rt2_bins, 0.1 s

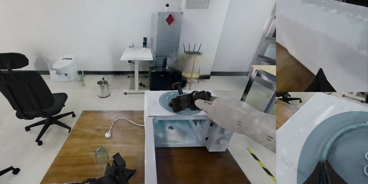R 760 -121 279, 72 40 -57, 49 -87 0, 7. L 451 77 184, 56 -76 -34, -80 -59 -1, 0. Base. Camera 148 60 692, 88 -1 -48, -1 -100 0

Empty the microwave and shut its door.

0 128 128 128 128 128 128 192 128 128 128 128 128 128 255 128 128 128
